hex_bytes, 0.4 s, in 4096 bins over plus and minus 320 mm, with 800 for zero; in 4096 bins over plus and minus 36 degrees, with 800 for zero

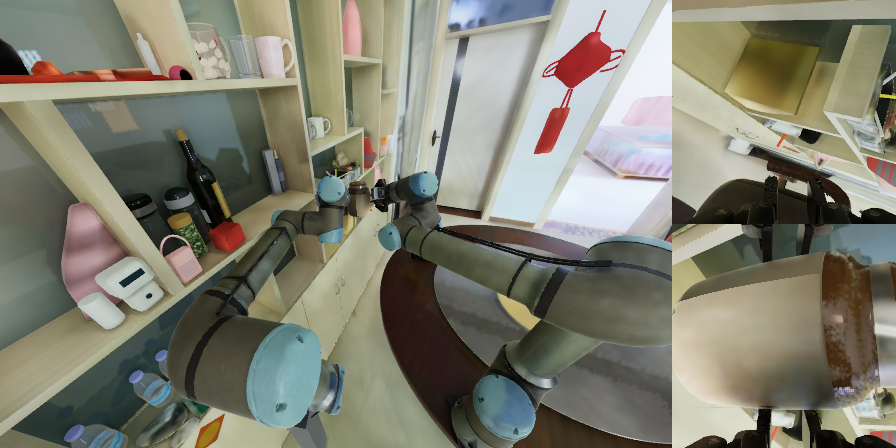R 128 410 815, -37 49 79, -2 -85 52, 22. L 3 404 798, 12 54 83, -9 -83 55, 22. Camera 915, -5 54 84, 100 8 0

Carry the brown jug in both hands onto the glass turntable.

78D7B37FC7F77B383DC0479E7B884F8167AB839C06
